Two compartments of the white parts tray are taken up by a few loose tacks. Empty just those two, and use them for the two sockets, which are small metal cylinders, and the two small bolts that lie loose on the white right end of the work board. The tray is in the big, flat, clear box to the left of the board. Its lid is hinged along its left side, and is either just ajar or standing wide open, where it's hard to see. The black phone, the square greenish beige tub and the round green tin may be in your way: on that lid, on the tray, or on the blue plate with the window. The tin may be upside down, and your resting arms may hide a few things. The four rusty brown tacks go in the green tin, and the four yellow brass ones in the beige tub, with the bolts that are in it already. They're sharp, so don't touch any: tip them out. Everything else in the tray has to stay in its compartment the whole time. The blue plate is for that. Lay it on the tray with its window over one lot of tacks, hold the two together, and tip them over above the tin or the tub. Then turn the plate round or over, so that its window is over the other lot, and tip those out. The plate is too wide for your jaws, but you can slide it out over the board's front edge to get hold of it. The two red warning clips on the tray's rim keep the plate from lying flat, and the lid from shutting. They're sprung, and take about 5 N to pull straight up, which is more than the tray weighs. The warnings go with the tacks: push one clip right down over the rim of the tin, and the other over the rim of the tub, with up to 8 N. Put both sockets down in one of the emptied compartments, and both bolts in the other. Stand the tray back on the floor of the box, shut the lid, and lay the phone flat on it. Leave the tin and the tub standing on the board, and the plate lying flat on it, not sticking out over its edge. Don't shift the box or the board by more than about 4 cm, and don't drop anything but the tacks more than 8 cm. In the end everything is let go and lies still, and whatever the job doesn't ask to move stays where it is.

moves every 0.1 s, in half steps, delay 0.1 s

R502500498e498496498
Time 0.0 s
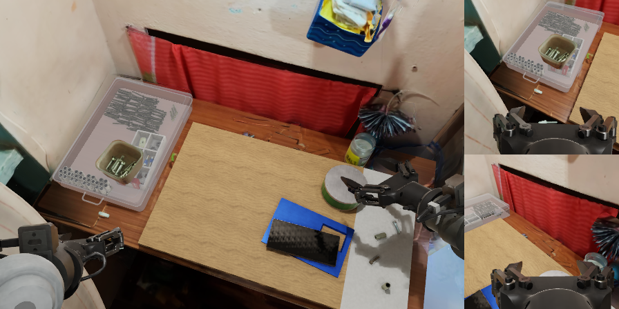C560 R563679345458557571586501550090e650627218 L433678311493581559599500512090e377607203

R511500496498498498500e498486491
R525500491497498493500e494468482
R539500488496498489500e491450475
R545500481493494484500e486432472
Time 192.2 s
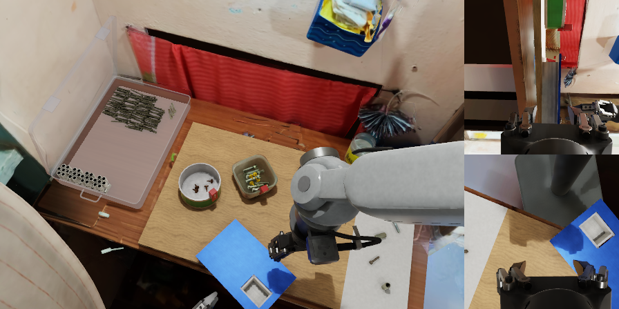C560 R530702303501600497401501484080e583556278 L490712288571500571500400500053e379655200

R453508481499442504500e503528542
R456506484501450504500e502526537
R462504487502456502500e503524533
R468502489502462502500e502522527
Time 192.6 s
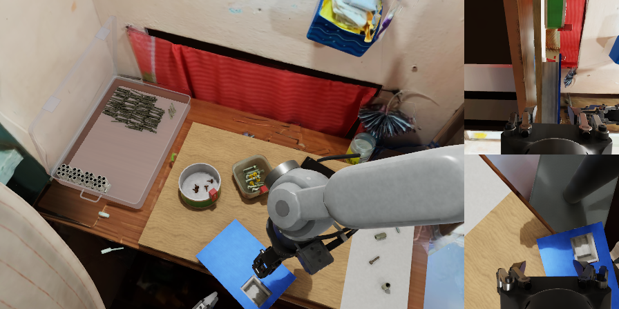C560 R522703300501600499416500446080e584561286 L490712288571500571500400500053e379655200

R473500494502470502500e503518521
R479498495502480502500e503514515
R486500497502490502500e502508509
R494500499e502504502
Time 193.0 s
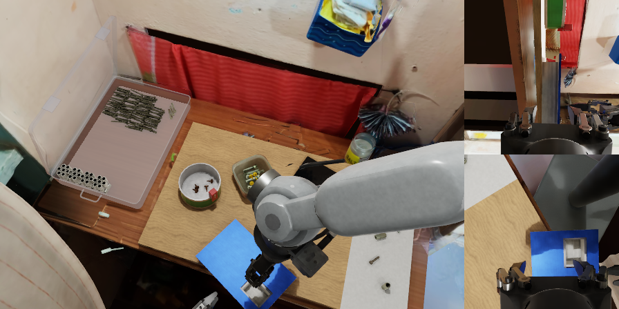C560 R517703299500600500428500431080e584564290 L490712288571500571500400500053e379655200

hold
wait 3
R500516498e497510514
R500544498e484524533
R503554495e480528536
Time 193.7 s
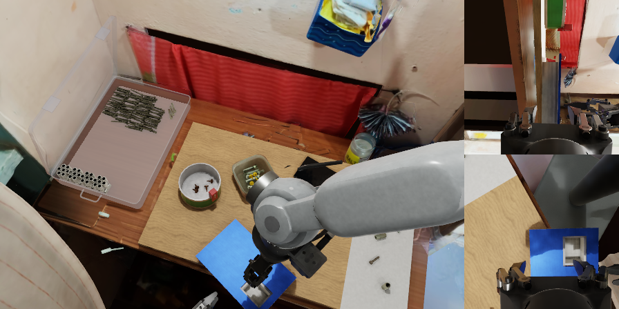C560 R516705299499600501429500430080e583565292 L490712288571500571500400500053e379655200

R506534491e487516522
R503510495
R502502498
hold
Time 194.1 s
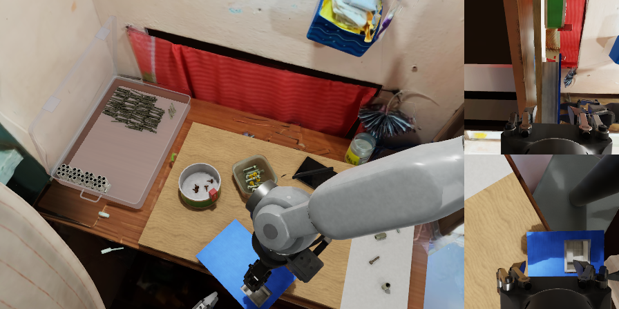C560 R517710298499600501429500430080e581568296 L490712288571500571500400500053e379655200

hold
R500500500500500500460
R500500500500500500460
R500500500500500500460
R500500500500500500460
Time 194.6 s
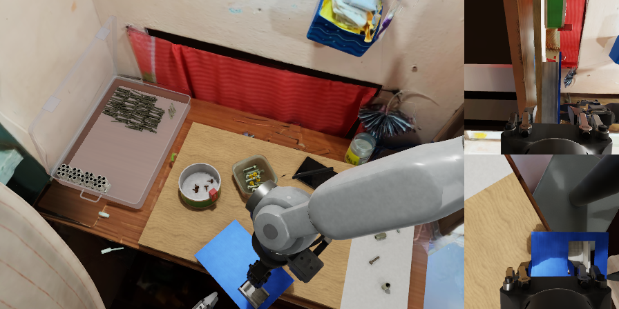C560 R517710298499600501429500430059e581568296 L490712288571500571500400500053e379655200

R500500500500500500460
R500500500500500500460
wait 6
R500468500
R500436500
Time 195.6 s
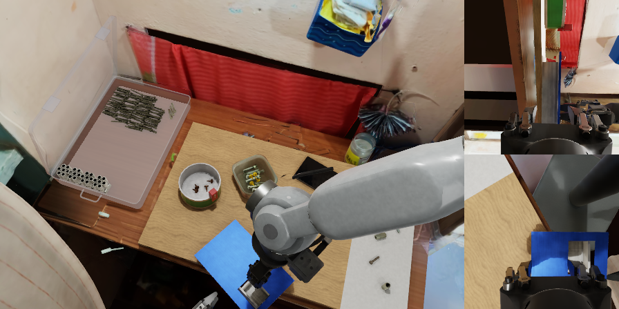C560 R517710298500600500429500430059e582568294 L490712288571500571500400500053e379655200

R496416509
R493414511
R491446512
R493478513
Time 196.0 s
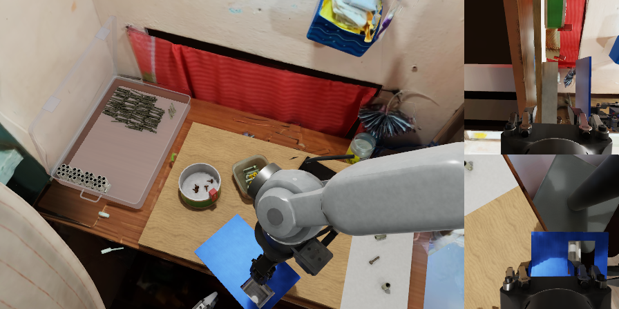C560 R518696297500600499429500430059e587562286 L490712288571500571500400500053e379655200

R497494505
R497496503
R499496504
R499496504
R499498504
R499498504
R499498504
R499498504
R499498504
R497498503
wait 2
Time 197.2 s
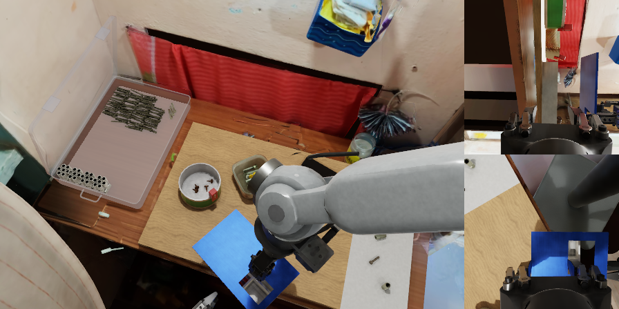C560 R517694298499600500429500430059e588561284 L490712288571500571500400500053e379655200

hold
R501500506e500500500
R505506522502500502490e501498496
R515514544503502505490e500494490
R531516562505502505490e500488484
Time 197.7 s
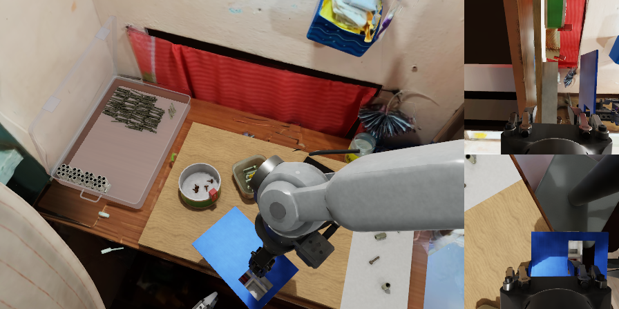C560 R517695301498600501429499429059e588560284 L490712288571500571500400500053e379655200

R545516574507502504490e499484477
R563516576505500503490e497484475
R580516571e497484475
R599512561501500496490e498484473
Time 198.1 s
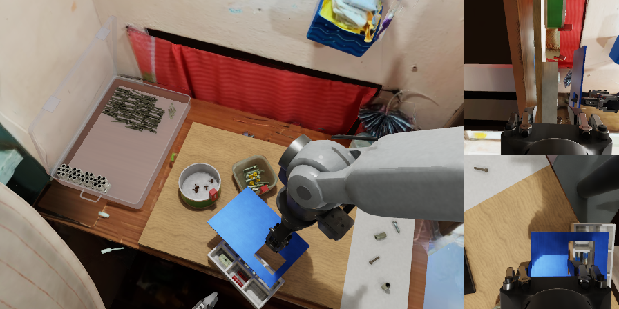C560 R527699315494600504431499428059e587558280 L490712288571500571500400500053e379655200

R606508546499498494490e498484473
R606504532497498493490e497486475
R596500519495500493490e499488477
R578498509495500495490e498490481
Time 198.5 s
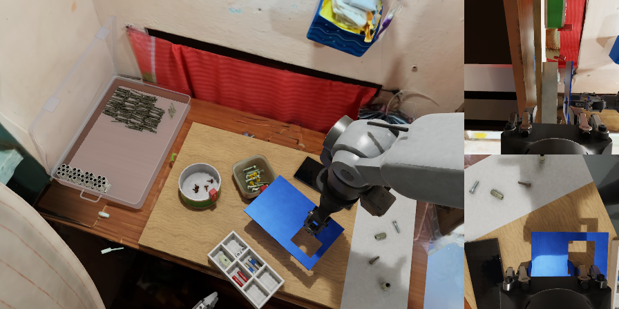C560 R546701323497600502433500426059e587555276 L490712288571500571500400500053e379655200

R551496503e499492487
R522498503e500496492
R506498501
hold
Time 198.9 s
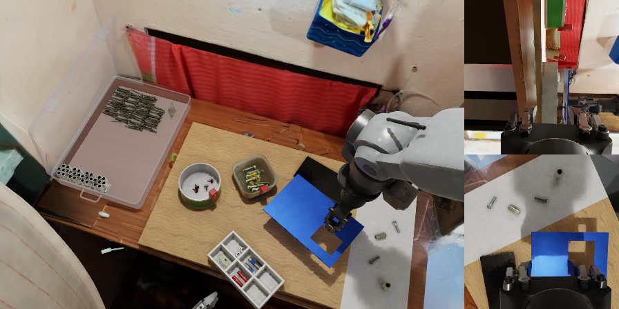C560 R555700324499600500433500426059e587555274 L490712288571500571500400500053e379655200

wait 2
R500532502e492512527
R500594502e483540578
R504614491e481552592
R504570480494500499490e492534556
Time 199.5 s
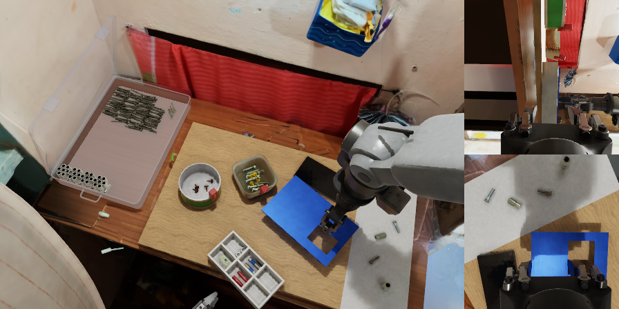C560 R555710326499600503433501426059e585558280 L490712288571500571500400500053e379655200

R501522488
R497502497
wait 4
L522504521e506522520
L565506560e518560555
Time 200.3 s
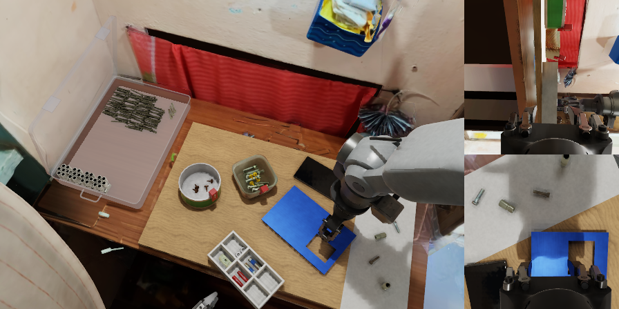C560 R555716324499600501433500426059e584561286 L491712288571500571500400500053e379656201

L572502571e525566563
L538496541e515534534
L503502513
L495504505
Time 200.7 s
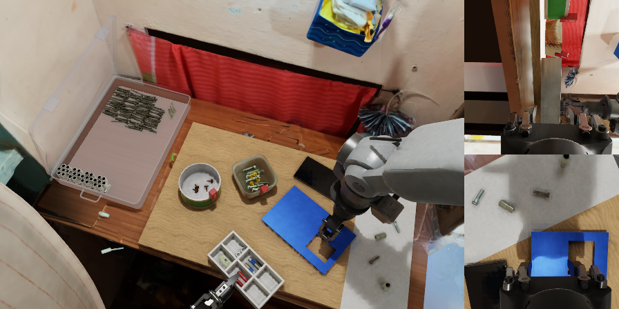C560 R555716324499600501433500426059e584561286 L502712297571499570499400500053e382665210

L497502503
L497502503
L497502503
L497502503
L497502503
L497502503
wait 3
L500500500500500500460
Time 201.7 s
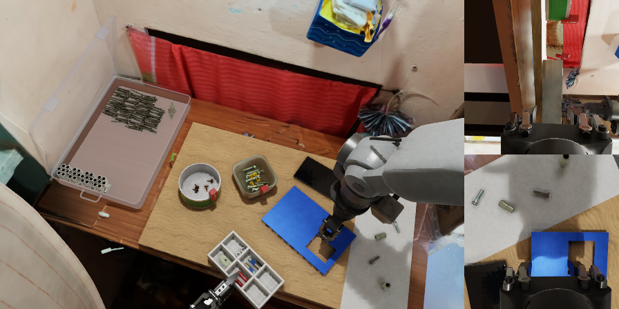C560 R555716324499600501433500426059e584561286 L501713298571500571499400500053e382665210

L500500500500500500460
L500500500500500500460
L500500500500500500471
L500500500500500500471
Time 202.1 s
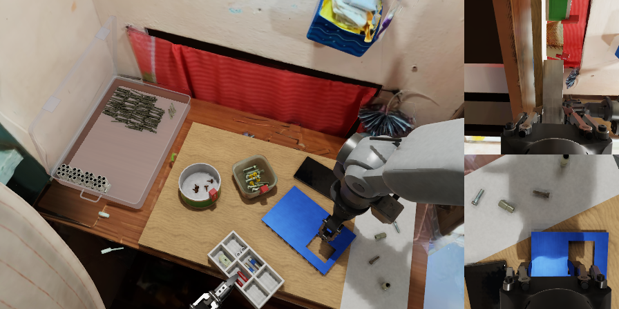C560 R555716324499600501433500426059e584561286 L501713298571500571500400500030e382665210

L500498500500500500471
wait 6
R500498500500500500514
R500498500500500500508
R500470500500500500506e471474473
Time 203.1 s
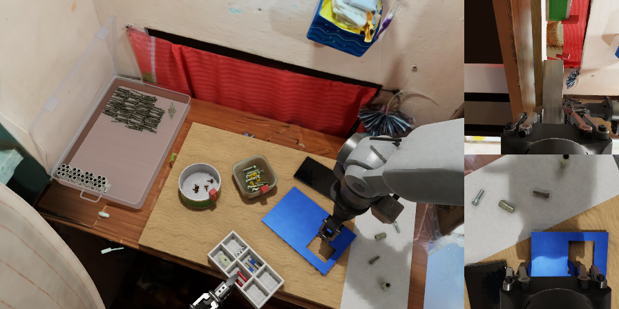C560 R555716324499600501433500426063e584561285 L501713298571500571500400500030e382665210

R500440500e466458449
R506454510
R506484508
R506498501
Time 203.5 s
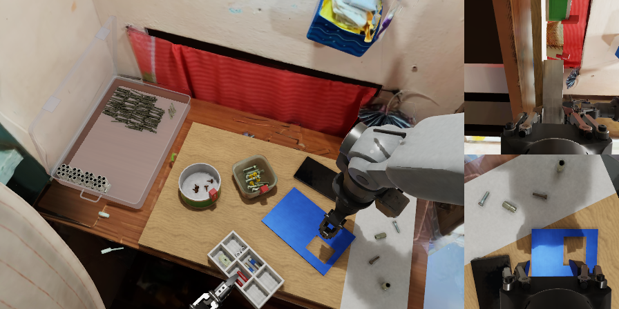C560 R554709324499600500433499426067e580556280 L501713298571500571500400500030e382665210

R504498501
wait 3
R519500488500506498500e498494489
R559496456499522496500e500480463
R601492414497540495500e505466431
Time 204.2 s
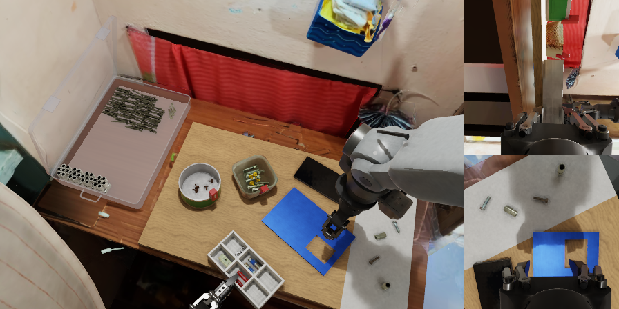C560 R558709322500600501430500429067e580555277 L501713298571500571500400500030e382665210

R616490383499554496500e508460408
R601490371500560500500e509462397
R568490380502556502500e507470405
R536494420502538502500e505482433
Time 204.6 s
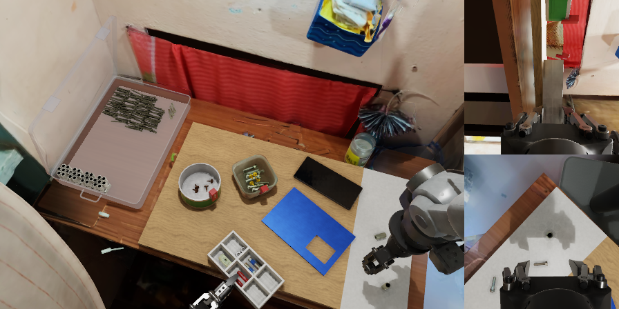C560 R577707299500600500409500459067e582548262 L501713298571500571500400500030e382665210

R512498466502516502500e503492470
R503498495
hold
hold
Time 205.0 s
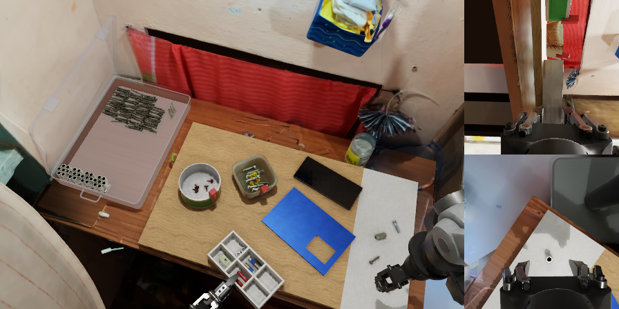C560 R581707292499600500405499470067e582546255 L501713298571500571500400500030e382665210

hold
hold
R498502500500500500460
R500502500500500500460
R500514500500500500468e535512510
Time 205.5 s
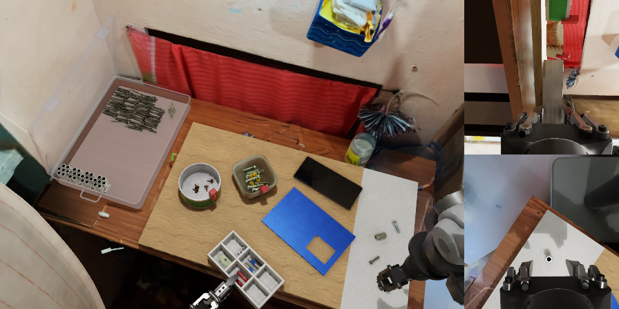C560 R580707292499600500405499470047e583547255 L501713298571500571500400500030e382665210

R500524500500498500487e545516520
R490524498
R495520497
R498518498
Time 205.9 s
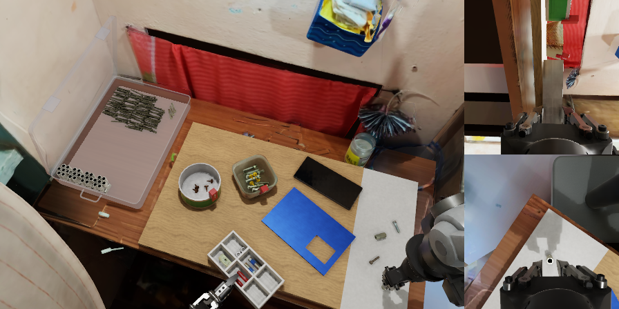C560 R581710293499600501405500470025e588549258 L501713298571500571500400500030e382665210

R498516498
R498516500
R498516500e516512518
R498512500e516510512
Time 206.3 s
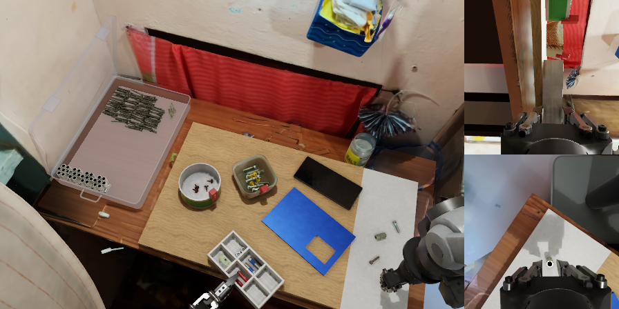C560 R581713292499600501405500470025e589550262 L501713298571500571500400500030e382665210

R498506502
hold
hold
hold
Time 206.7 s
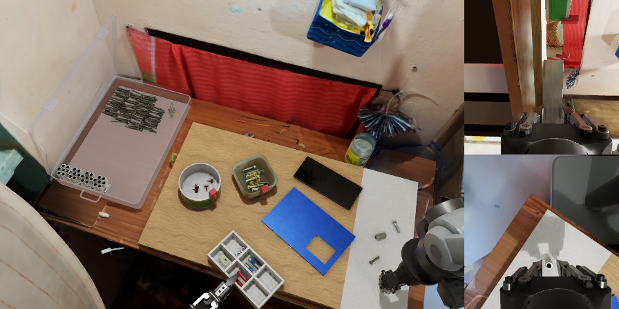C560 R580714292499600500405499470025e591551263 L501713298571500571500400500030e382665210

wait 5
R500500500500500498475
R500500500500500498475
R498500498500500500485
R498500498498502500490
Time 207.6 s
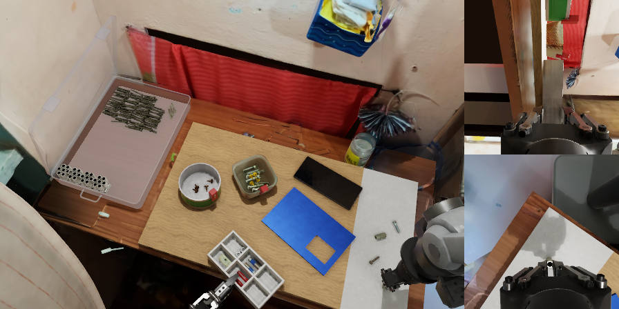C560 R580714293500600501405500469011e591551264 L501713298571500571500400500030e382665210

R499500496498502500490
R499500496500500500490
hold
hold
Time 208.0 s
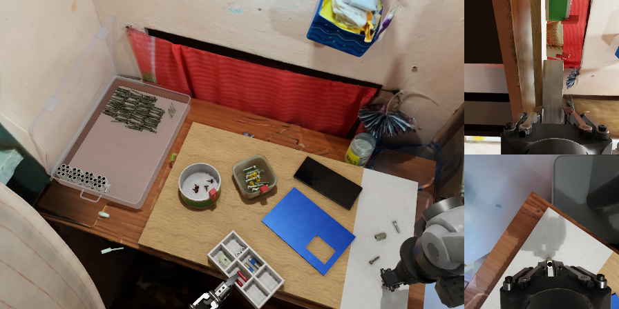C560 R580714293500600501405500470011e590551263 L501713298571500571500400500030e382665210

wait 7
R500480502e494490474
R499438504500498502490e481470420
R502404511e469462372
R509414516507502497490e472472385
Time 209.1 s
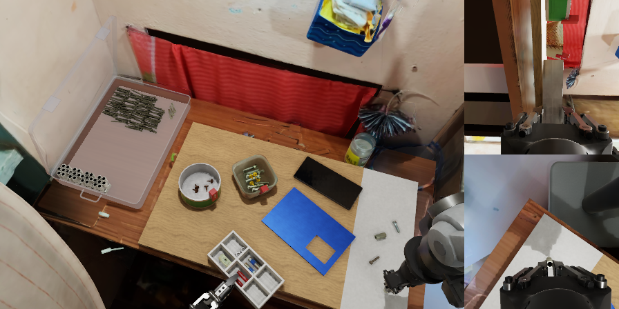C560 R579707290498600497405498469011e589548255 L501713298571500571500400500030e382665210

R508454520507502497490e485488439
R503486513
R503498507
R501498504
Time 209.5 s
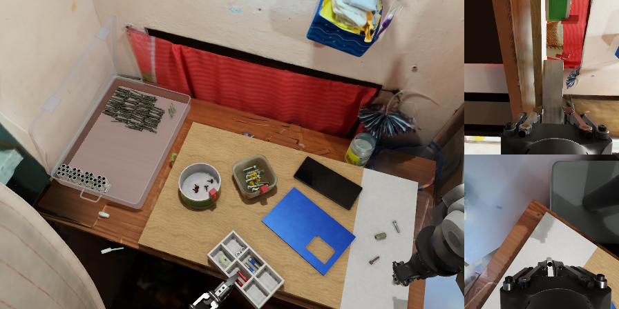C560 R580699292499600500405499470011e585545243 L501713298571500571500400500030e382665210

R501498504
R501498504
R501498504
R501498504
R501500504
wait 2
R499500504e499500504
R493502513501496496490e499500514
R485506523501492494490e498502528
R471510528500486492490e501506543
R458512534500482492490e502508554
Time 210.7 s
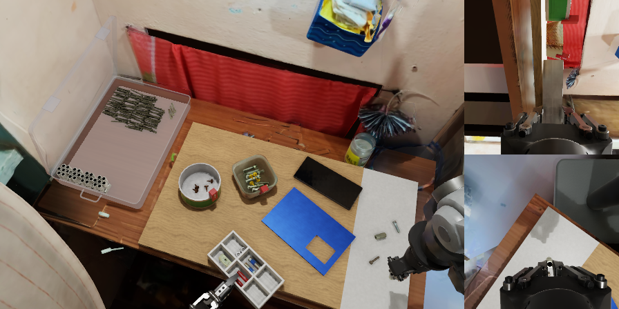C560 R579699295503600501406503466011e585546247 L501713298571500571500400500030e382665210

R440514538499478494490e502512564
R426518537501478494490e500516572
R411518531501478496490e501522576
R397518520498476498490e502526580
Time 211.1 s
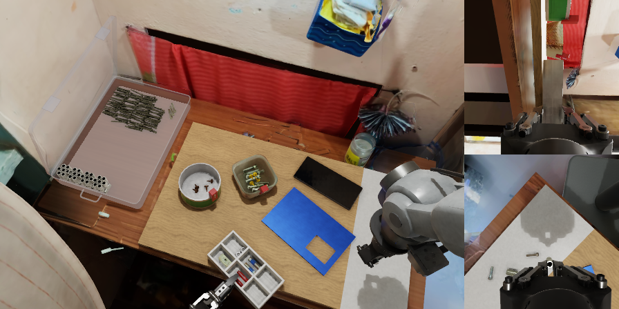C560 R567702303508600503412509454011e585548259 L501713298571500571500400500030e382665210

R384514513498476502490e502532580
R377510501497476503490e503536579
R377504491497478505490e504538575
R379500481496482509490e505540571
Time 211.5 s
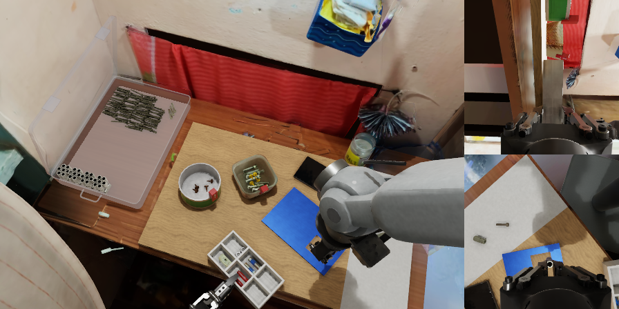C560 R545704306509600504420509441011e585554274 L501713298571500571500400500030e382665210

R387494475496484509490e506540563
R398488471496486509490e504540556
R410484472496488509490e504536548
R428484474496490507490e504532538
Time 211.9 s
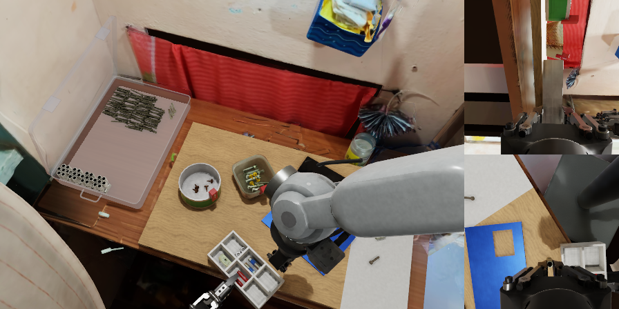C560 R524702301503600502426504433011e586561286 L501713298571500571500400500030e382665210

R448486478496494507490e504524530
R468492487497496505490e504516517
R487496495e502508509
R496498499
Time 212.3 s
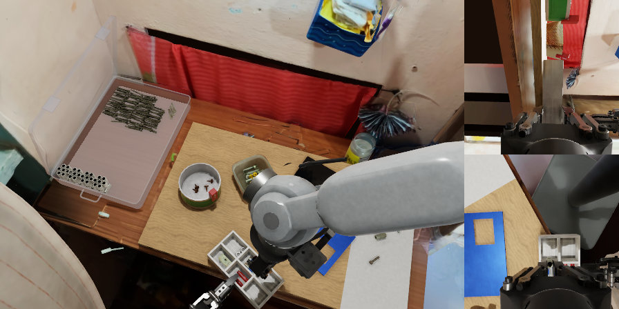C560 R515700298499600501429500430011e587566291 L501713298571500571500400500030e382665210

hold
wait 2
R500528500e487514520
R500578500e467540554
R504594493e459548563
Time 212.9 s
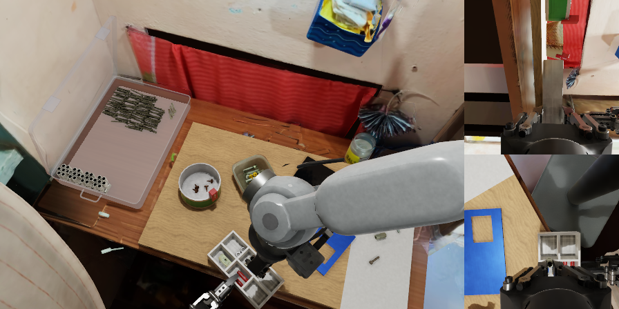C560 R514703299498600502429500430011e586567293 L501713298571500571500400500030e382665210

R508558481495500497490e473530537
R507538485e483518523
R512530482495500497490
R517522481493500496490e489512514
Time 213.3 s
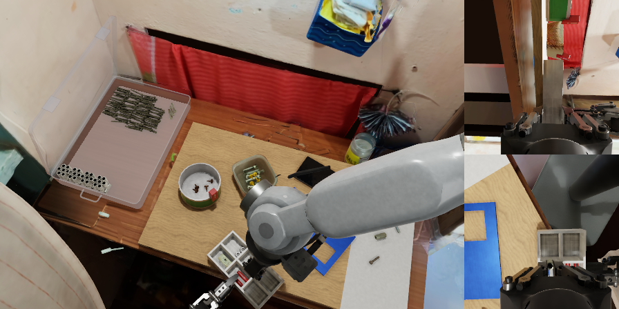C560 R513709300498600503429500430011e583571298 L501713298571500571500400500030e382665209

R517528479493500496490e486514517
R516520485495502495490
R522534476493502494490e483516521
R516522483495500495490
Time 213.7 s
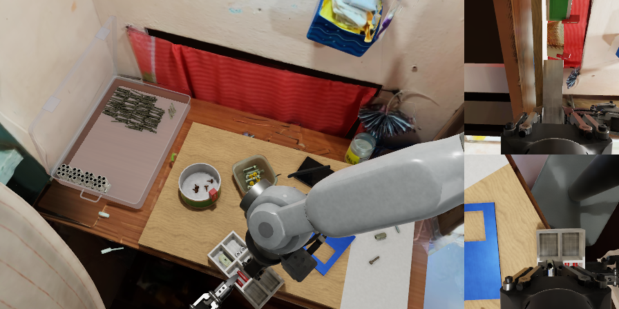C560 R513709300497600503429500430011e583571298 L501713298571500571500400500030e382665209

R525530479493500494490e486514517
R520520484495500495490
R528532477494500492490e486514517
R520522482495500495490
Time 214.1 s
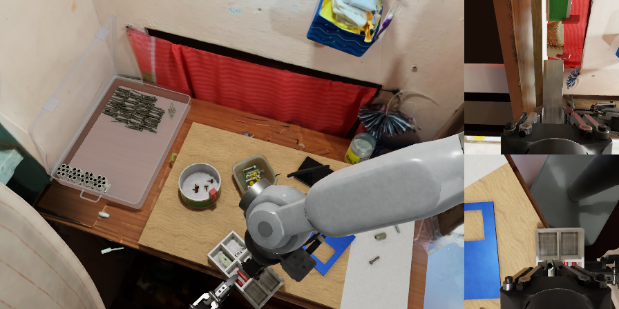C560 R512709300497600502429499430011e583572298 L501713298571500571500400500030e382665209

R525526479495500495490e487510511
R525524479495498495490e487508511
R523520481495498495490
R530532476494498492490e484512515
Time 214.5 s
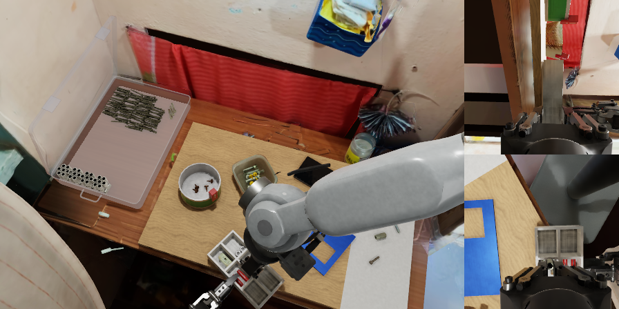C560 R512709300496600503429499430011e583571298 L501713298571500571500400500030e382665209

R523520479495500495490e485506511
R531532472494500492490e482512515
R521522478493498494490e487508511
R526528475494498492490e484512515
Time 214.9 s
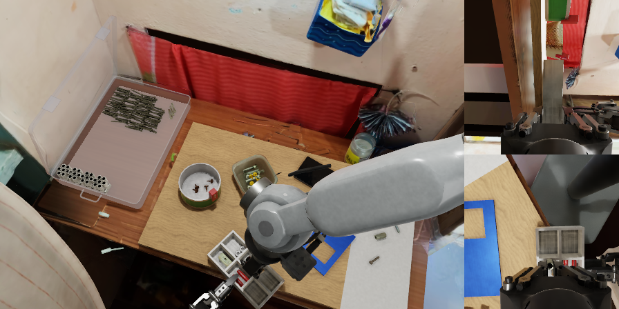C560 R512709300496600503429499430011e583571298 L501713298571500571500400500030e382665209

R524524477494500492490e485510513
R521520480495500495490
R528532474494500492490e482512516
R521522478495498495490
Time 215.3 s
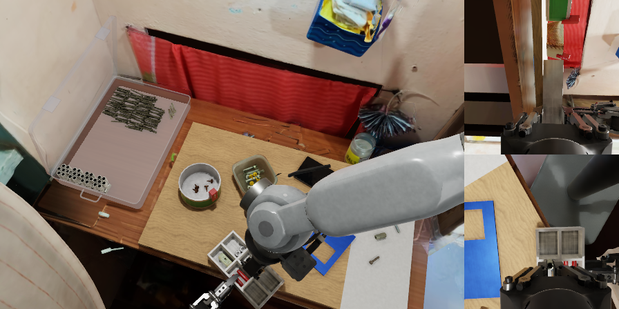C560 R512709300496600503428499430011e583572298 L501713298571500571500400500030e382665209

R526528475494498492490e482510515
R526524477494500492490e483506511
R523520481495500495490
R533534473494498492490e480512516
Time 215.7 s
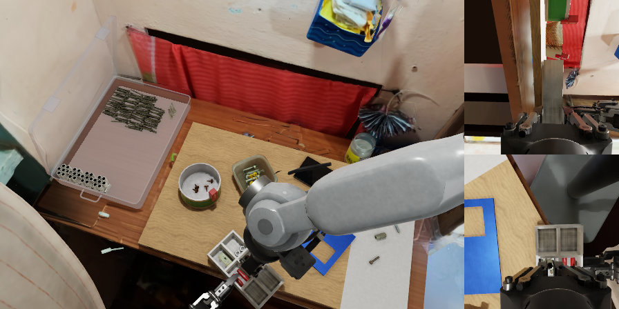C560 R512708301496600503428499430011e584571298 L501713298571500571500400500030e382665209

R523522481495498493490e483506511
R528528477494498492490e481508512
R521520480495498495490
R528530476494498492490e483508513
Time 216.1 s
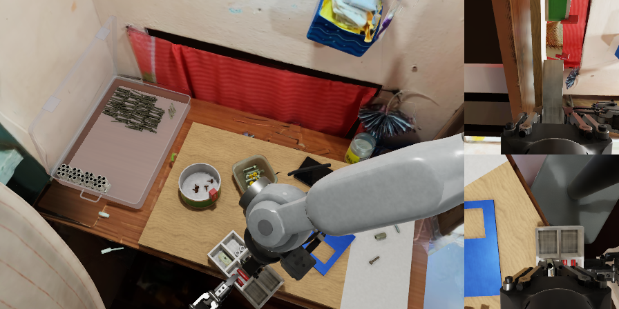C560 R512709300497600503429499430011e584572298 L501713298571500571500400500030e382665209

R521520480495500495490e484504509
R528530476494500492490e481506512
R521520480495498495490
R528530476494498492490e480508514
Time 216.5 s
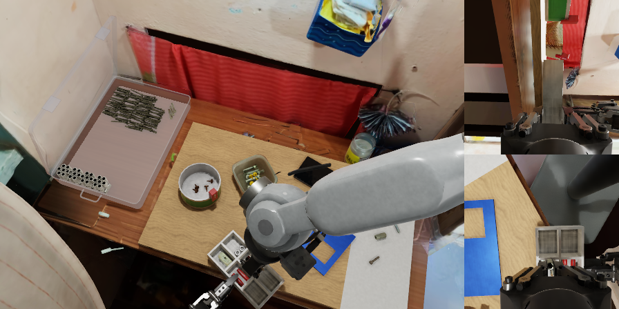C560 R512709300496600503429499430011e584572298 L501713298571500571500400500030e382665209

R521520480495500495490e484504509
R528530474494500492490e479506512
R523520479495498493490
R528530474494498492490e480508514
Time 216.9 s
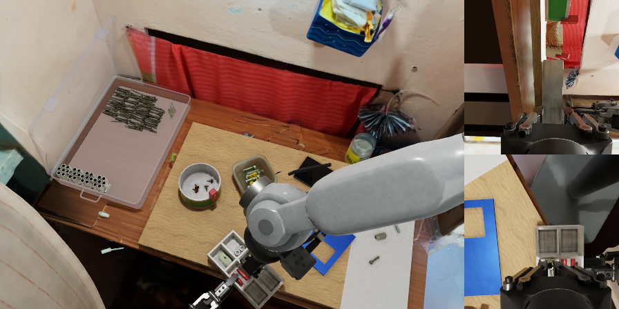C560 R512709301496600503428499430011e584572298 L501713298571500571500400500030e382665209

R521520480495498495490
R528530474494498492490e481508512
R523520479495500495490e482502506
R528530474494498492490e479506512
